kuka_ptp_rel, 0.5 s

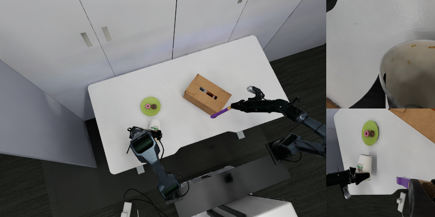R joints 18 68 -37 50 31 3, 257 -123 325, 42 58 -70, -18 -70 -69, 16. L joints 13 124 -51 -44 34 -106, 289 290 70, -2 -40 -92, 34 86 -38, 78. Camera 48 321 1455, 26 -9 -96, -32 -95 0

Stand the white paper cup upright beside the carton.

R: PTP_REL {A1 0.98, A2 6.01, A3 -7.60, A4 -2.18, A5 0.79, A6 -3.59}
R: GRIP(0.0)
L: PTP_REL {A1 1.71, A2 -7.52, A3 -0.21, A4 4.45, A5 5.62, A6 -4.13}
L: GRIP(76.7)
